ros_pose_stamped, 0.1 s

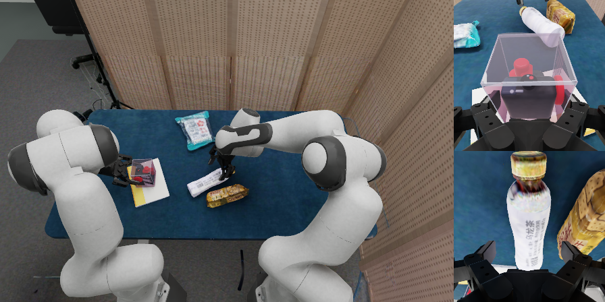R 452 10 90, -25 40 -88, -84 -54 0, 85. L 432 345 82, 9 -81 -58, -99 -11 0, 78. Camera -140 -45 1110, 57 1 -82, 3 -100 1
right_pose: {position: {x: 0.4518, y: 0.0095, z: 0.0903}, orientation: {x: -0.850, y: 0.467, z: 0.214, w: 0.117}}
right_gripper: {position: 0.0849}
left_pose: {position: {x: 0.4318, y: 0.3445, z: 0.0823}, orientation: {x: 0.661, y: -0.594, z: 0.341, w: 0.308}}
left_gripper: {position: 0.0779}

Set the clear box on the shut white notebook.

right_pose: {position: {x: 0.4518, y: 0.0097, z: 0.0904}, orientation: {x: -0.850, y: 0.467, z: 0.214, w: 0.117}}
right_gripper: {position: 0.0850}
left_pose: {position: {x: 0.4318, y: 0.3435, z: 0.0847}, orientation: {x: 0.661, y: -0.593, z: 0.344, w: 0.306}}
left_gripper: {position: 0.0379}
